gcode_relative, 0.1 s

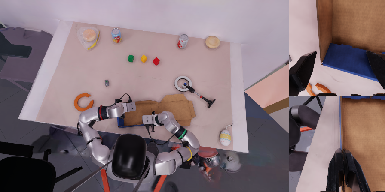R 214 -38 41, -12 64 -76, 98 21 1, 3. L 294 114 44, 30 2 -95, -91 -28 -29, 84. Camera 2 -39 1057, 36 2 -93, 10 -99 2

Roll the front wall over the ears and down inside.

T1 G91 G1 X1.9 Y0.9 Z1.4 A-0.2 B-0.2 C-0.4 S0.0
T2 G91 G1 X-0.7 Y2.2 Z-0.3 A-1.5 B-1.9 C2.3 S83.8
